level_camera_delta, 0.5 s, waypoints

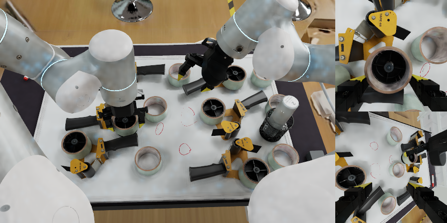R 79 718 533, -47 88 -2, -87 -46 16, 86. L -140 816 438, -4 100 -2, 98 4 18, 85. Camera 894, 0 86 51, 100 0 0

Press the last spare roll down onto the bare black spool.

R500500500500500500501 L499519503500500499463
